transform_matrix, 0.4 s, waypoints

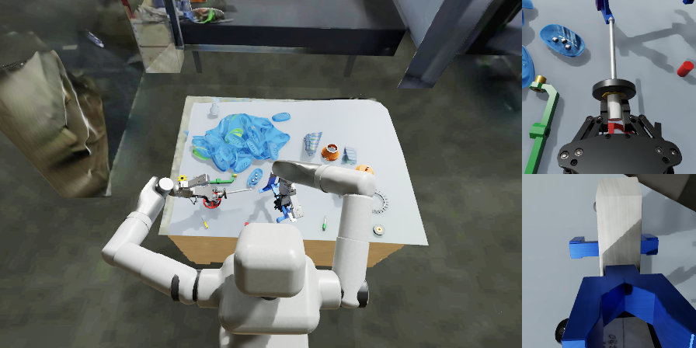R 394 -73 85, -18 1 -98, -42 90 8, 14. L 451 223 92, 19 -84 -52, -98 -21 -2, 16. Camera -122 19 1243, 51 1 -86, 3 -100 1
right matrix: -0.890 -0.419 -0.181 0.394 -0.428 0.904 0.008 -0.073 0.161 0.085 -0.983 0.085; gripper: 0.014
left matrix: 0.093 -0.978 0.186 0.451 -0.508 -0.207 -0.836 0.223 0.856 -0.017 -0.516 0.092; gripper: 0.016

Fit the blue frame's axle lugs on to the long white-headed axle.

right matrix: -0.976 -0.130 -0.175 0.387 -0.144 0.987 0.068 -0.071 0.164 0.092 -0.982 0.090; gripper: 0.000
left gripper: 0.000
